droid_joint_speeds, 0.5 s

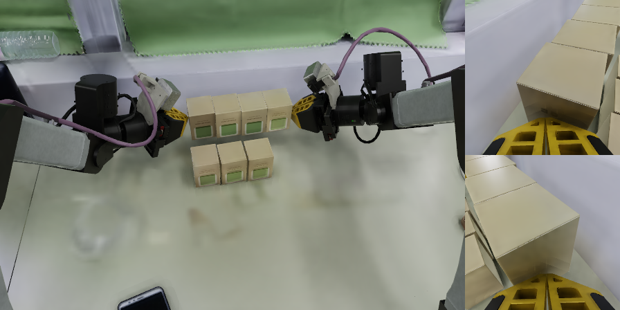R joints 4 117 68 8 -56 -35, 459 -140 91, 36 86 -37, 92 -39 -2, 0. L joints -15 112 56 29 39 18, 444 83 99, 51 -79 -35, -84 -54 -2, 0. Camera -132 10 693, 63 -3 -77, -5 -100 0

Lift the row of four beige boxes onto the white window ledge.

[0.03, 0.03, 0.69, -0.64, 0.06, 0.08, 1.00, 0.09, 0.04, 0.76, -0.85, 0.13, 0.11, 1.00]
